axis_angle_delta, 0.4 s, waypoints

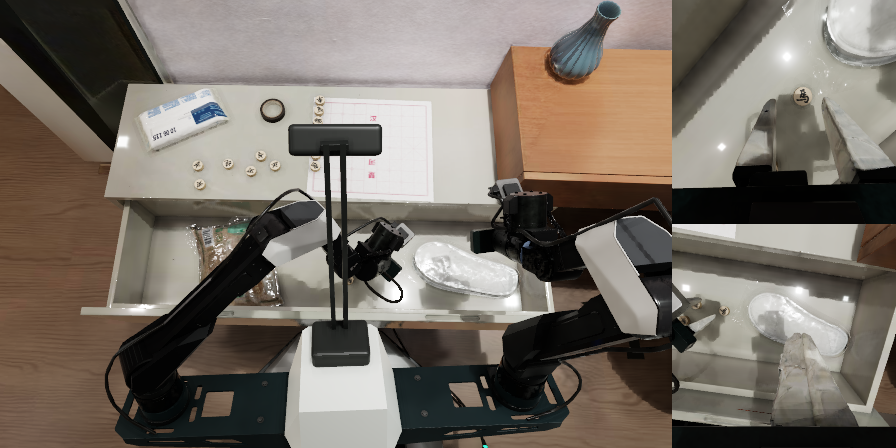R 236 -318 371, 48 4 -88, 9 -100 0, 0. L 241 -128 169, 33 -36 -87, -74 -68 0, 40. Camera -27 -2 1230, 32 0 -95, -4 -100 -1

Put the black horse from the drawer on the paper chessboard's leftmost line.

right position: 0.0 0.0 0.0; rotation: -0.60 -0.74 0.32 0.1
left position: -0.4 -1.3 -5.6; rotation: 0.23 0.50 -0.84 1.6; gripper: 4.1
